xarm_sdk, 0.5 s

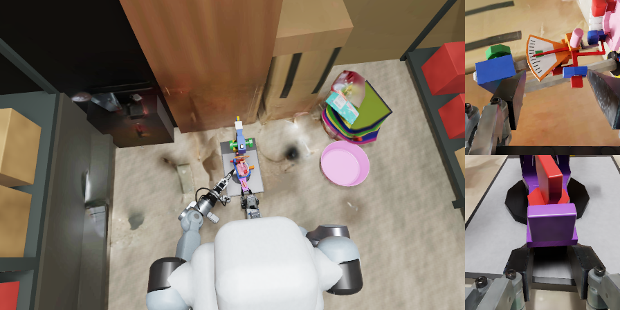R 377 -41 28, 88 13 -46, 14 -99 -1, 30. L 424 22 201, 73 -67 -13, 5 24 -97, 55. Camera 51 38 1493, 34 -2 -94, -11 -99 -1
right.set_servo_cartesian([376.8, -40.9, 27.8, -179.0, -62.4, 7.4])
right.set_gripper_position(251)
left.set_servo_cartesian([424.2, 22.1, 201.0, -97.5, 12.3, -133.8])
left.set_gripper_position(463)

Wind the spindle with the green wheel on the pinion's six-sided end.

right.set_servo_cartesian([398.3, -56.6, 28.7, -179.0, -62.8, 7.5])
right.set_gripper_position(129)
left.set_servo_cartesian([424.4, 22.2, 201.1, -97.4, 12.3, -133.8])
left.set_gripper_position(473)
